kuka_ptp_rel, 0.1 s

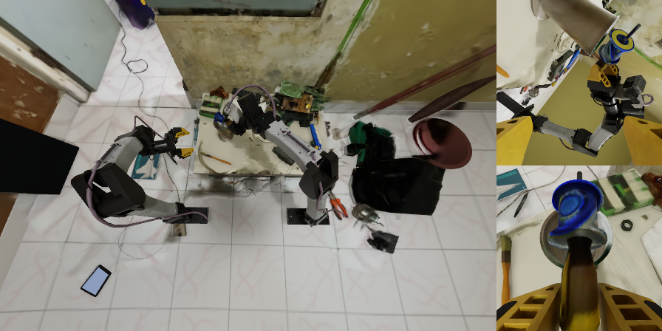R joints 37 121 107 -33 -16 -16, 426 72 350, 35 61 -71, 87 -50 0, 26. L joints 21 101 66 -61 75 -28, 334 270 355, 33 -91 -26, 61 0 79, 74. Camera 64 -6 943, 26 0 -97, 1 -100 0

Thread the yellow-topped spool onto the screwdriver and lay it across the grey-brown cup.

R: PTP_REL {A1 0.06, A2 -0.11, A3 -0.16, A4 0.20, A5 0.25, A6 0.16}
R: GRIP(0.0)
L: PTP_REL {A1 0.01, A2 0.16, A3 0.19, A4 -0.26, A5 0.07, A6 -0.37}
L: GRIP(74.8)
